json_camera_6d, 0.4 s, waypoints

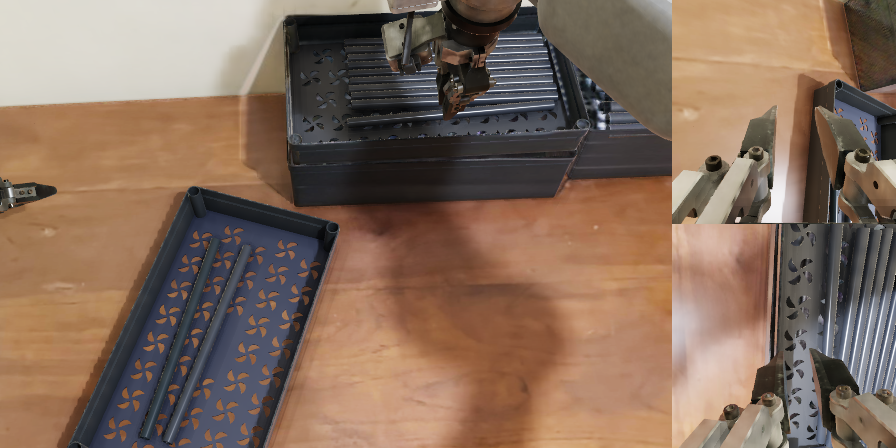R 121 -129 869, -3 38 92, -23 -90 36, 19. L -331 -34 886, 54 -13 83, 81 -18 -55, 26. Camera 880, 0 -50 -86
{"right": {"position": [0.121, -0.129, 0.869], "rotation": [-0.974, 0.196, -0.116, -0.225, -0.904, 0.362], "gripper": 0.019}, "left": {"position": [-0.331, -0.034, 0.886], "rotation": [-0.220, -0.975, -0.007, 0.813, -0.180, -0.554], "gripper": 0.026}}

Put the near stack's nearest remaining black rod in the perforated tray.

{"right": {"position": [0.146, -0.155, 0.928], "rotation": [-0.993, 0.100, -0.057, -0.114, -0.922, 0.369], "gripper": 0.020}, "left": {"position": [-0.332, -0.034, 0.886], "rotation": [-0.218, -0.976, -0.006, 0.813, -0.178, -0.554], "gripper": 0.026}}
